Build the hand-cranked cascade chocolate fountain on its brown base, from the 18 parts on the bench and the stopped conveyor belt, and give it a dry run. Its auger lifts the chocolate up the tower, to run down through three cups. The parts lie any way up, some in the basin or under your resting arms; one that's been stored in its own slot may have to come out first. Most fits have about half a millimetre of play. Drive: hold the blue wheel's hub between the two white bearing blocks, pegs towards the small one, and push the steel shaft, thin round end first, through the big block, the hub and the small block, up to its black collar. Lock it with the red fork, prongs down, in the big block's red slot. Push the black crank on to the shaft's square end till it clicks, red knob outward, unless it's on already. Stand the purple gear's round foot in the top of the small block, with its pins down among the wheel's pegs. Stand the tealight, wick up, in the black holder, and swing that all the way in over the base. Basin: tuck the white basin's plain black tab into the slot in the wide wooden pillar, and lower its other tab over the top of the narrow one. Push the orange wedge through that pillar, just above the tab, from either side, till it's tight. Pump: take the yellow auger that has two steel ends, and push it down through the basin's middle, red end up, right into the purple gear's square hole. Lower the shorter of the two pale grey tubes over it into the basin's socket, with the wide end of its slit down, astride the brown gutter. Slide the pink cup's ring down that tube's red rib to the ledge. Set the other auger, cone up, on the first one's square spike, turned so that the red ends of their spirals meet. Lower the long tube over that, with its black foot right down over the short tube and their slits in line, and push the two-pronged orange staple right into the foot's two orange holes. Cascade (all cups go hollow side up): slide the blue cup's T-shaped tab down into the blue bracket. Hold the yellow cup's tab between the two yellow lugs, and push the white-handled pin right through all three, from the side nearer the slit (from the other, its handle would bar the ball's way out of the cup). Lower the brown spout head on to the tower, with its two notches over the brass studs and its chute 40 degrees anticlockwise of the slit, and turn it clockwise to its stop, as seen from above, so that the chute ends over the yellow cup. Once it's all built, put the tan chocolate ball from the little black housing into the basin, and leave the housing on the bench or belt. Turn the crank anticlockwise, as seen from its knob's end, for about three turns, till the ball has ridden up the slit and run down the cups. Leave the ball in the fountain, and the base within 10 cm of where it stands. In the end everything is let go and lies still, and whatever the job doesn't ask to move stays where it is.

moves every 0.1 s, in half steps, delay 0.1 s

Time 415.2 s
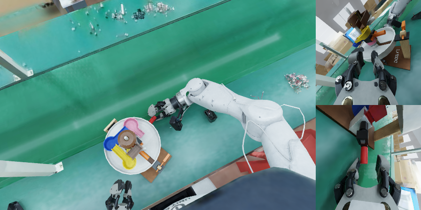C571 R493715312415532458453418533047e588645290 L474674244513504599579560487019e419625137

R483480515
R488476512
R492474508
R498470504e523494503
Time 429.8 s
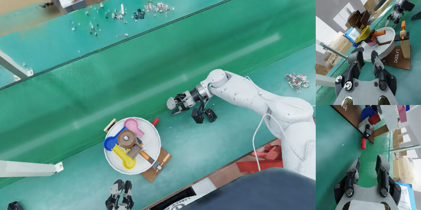C571 R515706318415533458452419533047e605639289 L474674244513504599579560487019e419625137

R499498502
R498498504
R498498504
hold
R497498501
done
